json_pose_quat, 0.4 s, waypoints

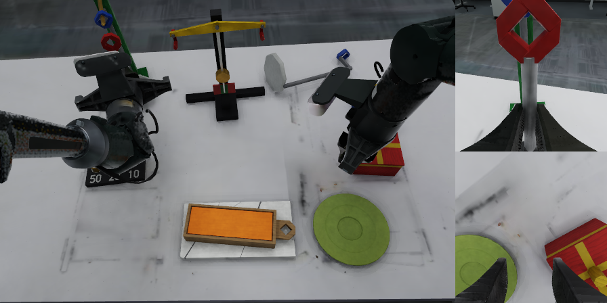R 293 -185 104, 6 8 -99, 79 -62 0, 36. L 469 215 138, 94 23 -25, 23 -97 -2, 10. Camera 17 -2 569, 52 5 -85, -2 -100 -7
{"right": {"position": [0.293, -0.185, 0.104], "rotation": [0.022, -0.898, -0.437, -0.047], "gripper": 0.036}, "left": {"position": [0.469, 0.215, 0.138], "rotation": [0.078, -0.787, -0.086, -0.605], "gripper": 0.010}}

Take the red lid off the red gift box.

{"right": {"position": [0.330, -0.259, 0.099], "rotation": [0.030, -0.940, -0.328, -0.083]}, "left": {"position": [0.391, 0.157, 0.146], "rotation": [0.001, -0.799, 0.027, -0.600], "gripper": 0.000}}
